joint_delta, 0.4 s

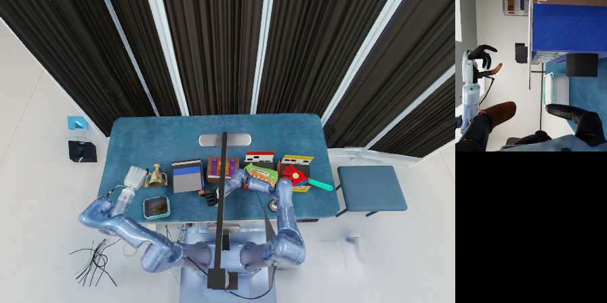R joints 74 -106 55 -70 85 57 -33, 324 138 110, 17 98 -4, 2 -4 -100, 32, tips 2 99 114, -8 127 135, -13 79 74, -29 84 66, -47 88 59. L joints -40 -56 32 -94 71 91 10, 377 417 209, 24 -8 -97, 91 -33 25, 39, tips -1 98 119, 14 134 135, 23 76 91, 36 81 75, 55 88 71. Camera -86 -26 1383, 46 1 -89, -1 -100 -2

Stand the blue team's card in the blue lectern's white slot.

R514477522559527493458497 L500500500500500500500498t500500500i500500500
